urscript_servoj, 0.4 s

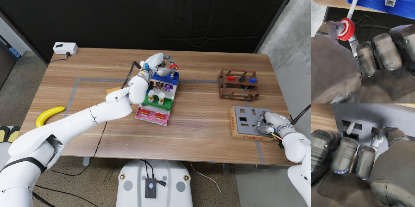R joints -90 -51 25 -116 -35 -21 34, 441 -497 82, 1 0 -100, -81 59 -1, 5, tips -55 -157 225, -55 -168 225, -28 -145 132, -7 -147 129, 13 -153 122. L joints 2 36 70 -103 -19 36 20, 665 -85 243, 18 -67 -72, 97 25 1, 8, tips -62 158 214, -63 176 216, -33 152 123, -12 153 120, 8 159 113. Camera 157 1 848, 46 0 -89, 1 -100 0
servoj([-1.5701, -0.8853, 0.4386, -2.0302, -0.6030, -0.3671, 0.6016]) # right
rq_move(243) # right
set_thumb([-0.055, -0.157, 0.225]) # right
set_index([-0.055, -0.168, 0.225]) # right
set_middle([-0.028, -0.145, 0.132]) # right
set_ring([-0.007, -0.147, 0.129]) # right
set_little([0.013, -0.153, 0.122]) # right
servoj([0.0372, 0.6212, 1.2284, -1.7896, -0.3381, 0.6200, 0.3521]) # left
rq_move(233) # left
set_thumb([-0.062, 0.158, 0.214]) # left
set_index([-0.063, 0.176, 0.216]) # left
set_middle([-0.033, 0.152, 0.123]) # left
set_ring([-0.012, 0.153, 0.120]) # left
set_little([0.008, 0.159, 0.113]) # left

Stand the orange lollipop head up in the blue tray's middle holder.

servoj([-1.5919, -0.9125, 0.5660, -2.1286, -0.5729, -0.4033, 0.7300]) # right
rq_move(255) # right
servoj([0.0552, 0.6108, 1.2381, -1.7658, -0.3270, 0.6050, 0.3700]) # left
rq_move(255) # left
set_thumb([-0.062, 0.158, 0.215]) # left
